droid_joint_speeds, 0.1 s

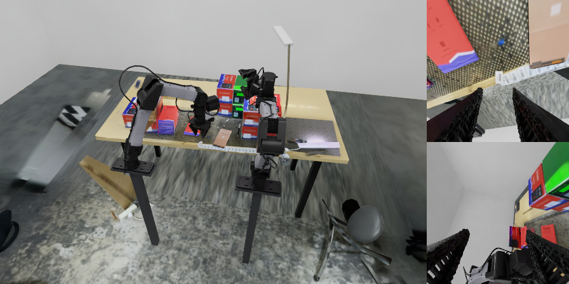R joints 6 62 49 14 -40 80, 343 -168 354, 71 71 0, 13 -13 -98, 94. L joints -51 115 89 -65 -1 -28, 239 25 60, 0 3 -100, -39 -92 -3, 51. Camera -817 -261 976, 73 15 -66, 20 -98 0

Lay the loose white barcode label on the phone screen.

[0.00, 0.00, 0.00, 0.00, 0.00, 0.00, 0.00, -0.04, 0.08, -0.47, 0.56, 0.03, -0.12, 0.51]
